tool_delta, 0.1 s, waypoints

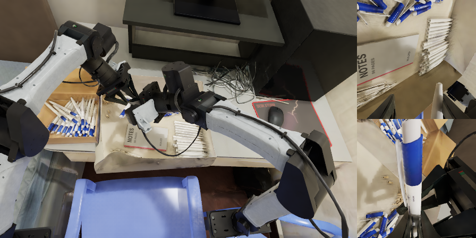R -41 540 336, -80 56 23, -41 -78 48, 9. L -52 572 370, 67 71 -21, 74 -65 16, 41. Camera 715, 16 87 47, 98 -18 0

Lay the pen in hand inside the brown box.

R500500500500500500491 L494515493498504504501
